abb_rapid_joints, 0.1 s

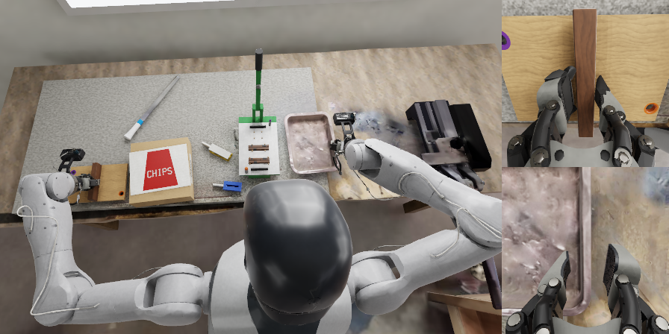R joints -114 37 114 -117 41 36 24, 477 -294 68, 57 1 -82, 3 -100 0, 41. L joints 101 -8 -114 -77 5 -17 -73, 382 632 42, 34 0 -94, 1 -100 0, 22. Camera 57 57 1015, 34 -1 -94, -6 -100 -1
T_ROB_R: MoveAbsJ [-114.0,36.8,113.9,-117.3,40.8,35.7,23.7], vmax, fine, tool0;
T_ROB_R: g_MoveTo 41.1;
T_ROB_L: MoveAbsJ [100.6,-7.6,-114.4,-77.0,5.2,-16.7,-73.0], vmax, fine, tool0;
T_ROB_L: g_MoveTo 21.8;

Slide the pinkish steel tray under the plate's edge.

T_ROB_R: g_MoveTo 40.4;
T_ROB_L: g_MoveTo 11.3;
